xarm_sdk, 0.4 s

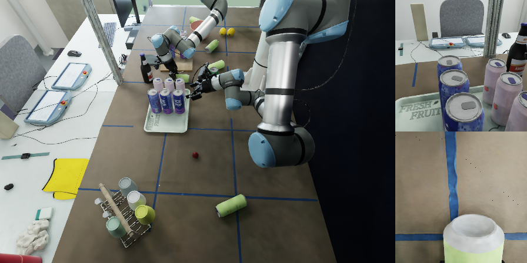R 569 -26 30, -31 0 -95, -2 -100 1, 63. L 464 267 186, 83 -19 -53, -22 -97 1, 88. Camera 379 1110 1009, 2 -57 -82, -100 -3 -1
right.set_servo_cartesian([568.6, -26.5, 29.6, 179.7, 18.0, -1.3])
right.set_gripper_position(608)
left.set_servo_cartesian([464.1, 266.8, 186.5, 179.3, -58.1, -12.3])
left.set_gripper_position(850)

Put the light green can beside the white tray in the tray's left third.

right.set_servo_cartesian([569.4, -32.4, 69.0, 179.6, 18.0, -1.4])
right.set_gripper_position(849)
left.set_servo_cartesian([471.6, 178.5, 184.8, 179.5, -53.8, -9.9])
left.set_gripper_position(847)
